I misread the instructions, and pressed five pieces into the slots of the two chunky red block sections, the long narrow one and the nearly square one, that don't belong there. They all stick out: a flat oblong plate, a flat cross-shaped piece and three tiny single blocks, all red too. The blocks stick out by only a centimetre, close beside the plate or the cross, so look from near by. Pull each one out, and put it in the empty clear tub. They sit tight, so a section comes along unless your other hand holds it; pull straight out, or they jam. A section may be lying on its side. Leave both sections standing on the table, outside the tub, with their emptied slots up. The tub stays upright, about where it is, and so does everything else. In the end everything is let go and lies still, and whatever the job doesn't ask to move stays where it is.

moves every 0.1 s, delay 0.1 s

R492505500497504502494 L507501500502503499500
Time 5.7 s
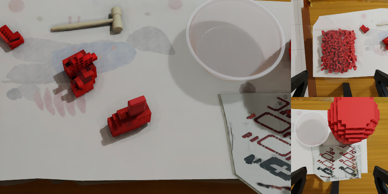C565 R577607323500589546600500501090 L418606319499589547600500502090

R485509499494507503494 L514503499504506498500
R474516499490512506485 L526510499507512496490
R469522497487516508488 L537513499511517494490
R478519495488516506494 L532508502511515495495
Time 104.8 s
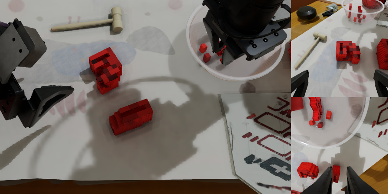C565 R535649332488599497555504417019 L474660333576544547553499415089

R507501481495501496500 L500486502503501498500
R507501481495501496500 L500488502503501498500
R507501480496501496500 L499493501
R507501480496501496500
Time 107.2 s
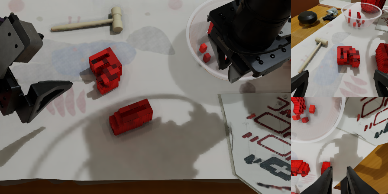C565 R536648325490599493554500416019 L473656334578541548552500415089

hold
hold
hold
hold
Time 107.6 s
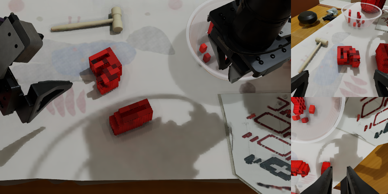C565 R536648325490599493554499416019 L473656334578541548552500415089

hold
hold
hold
hold
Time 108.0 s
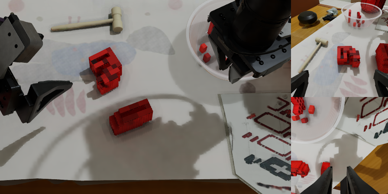C565 R537648325491599493554499416019 L473656334578541548552500415089

hold
hold
hold
hold
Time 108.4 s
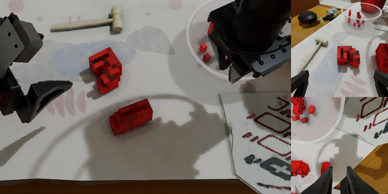C565 R537648325491599493554499416019 L473656334578541548552500415089

done
